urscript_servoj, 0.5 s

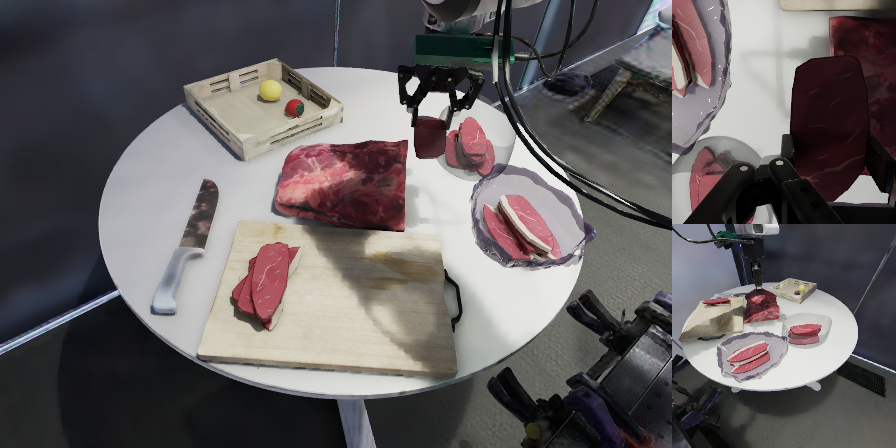R joints 7 27 -13 -106 8 131 34, 639 -58 188, -1 1 -100, 69 73 0, 56. Camera 227 501 606, 54 -46 -71, -62 -78 3
servoj([0.1187, 0.4666, -0.2299, -1.8414, 0.1464, 2.2889, 0.5970])
rq_move(94)

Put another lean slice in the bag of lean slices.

servoj([-0.0091, 0.5749, -0.2444, -1.6811, 0.1769, 2.2390, 0.4663])
rq_move(178)
